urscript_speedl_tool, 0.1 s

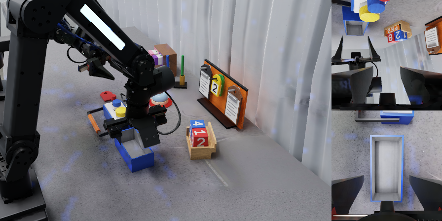R -84 535 731, -12 96 24, 89 0 46, 82. L -146 438 918, 71 36 -60, 67 -9 74, 43. Camera 611, 0 53 85, 100 0 0

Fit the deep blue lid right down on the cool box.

speedl(in_tool([-0.003, -0.001, 0.100, 0.00, 0.00, 0.00]), a=5) # right
rq_move(0) # right
speedl(in_tool([0.000, 0.000, 0.000, -0.02, 0.00, 0.01]), a=5) # left
rq_move(52) # left
